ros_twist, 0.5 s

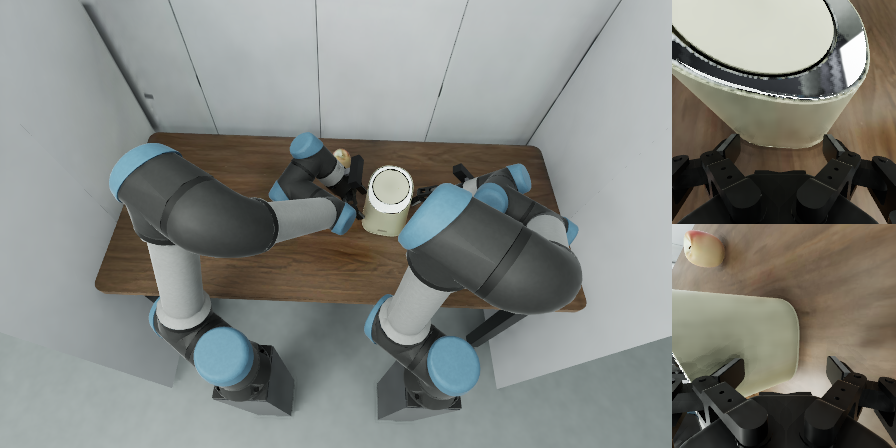R 448 -228 64, 9 70 -71, -10 -70 -71, 85. L 469 -59 52, -6 -57 -82, -100 9 1, 85. Camera -151 9 1010, 50 1 -87, 4 -100 1

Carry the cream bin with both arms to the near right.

right_twist: {linear: {x: 0.000, y: -0.015, z: -0.001}, angular: {x: 0.00, y: 0.01, z: 0.00}}
right_gripper: {position: 0.085}
left_twist: {linear: {x: 0.002, y: -0.016, z: 0.000}, angular: {x: 0.00, y: -0.01, z: -0.01}}
left_gripper: {position: 0.085}
